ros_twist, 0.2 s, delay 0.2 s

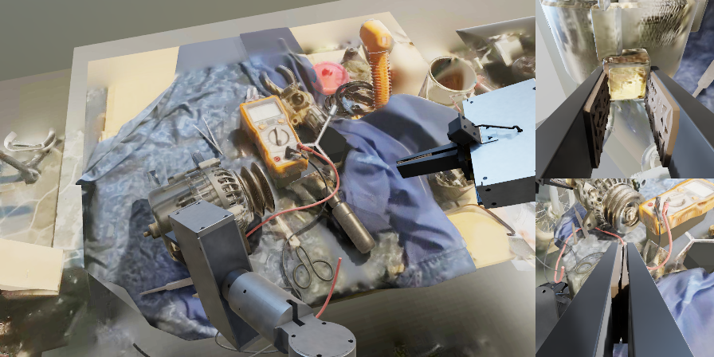R 416 -68 178, 27 77 -58, 88 -44 -17, 0. L 413 250 116, 65 38 -66, -68 -9 -72, 20. Camera 196 187 647, 47 -13 -87, -26 -97 0

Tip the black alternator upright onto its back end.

right_twist: {linear: {x: 0.003, y: 0.011, z: -0.006}, angular: {x: 0.00, y: -0.02, z: 0.07}}
right_gripper: {position: 0.000}
left_twist: {linear: {x: 0.006, y: 0.002, z: 0.002}, angular: {x: 0.02, y: 0.00, z: 0.02}}
left_gripper: {position: 0.000}
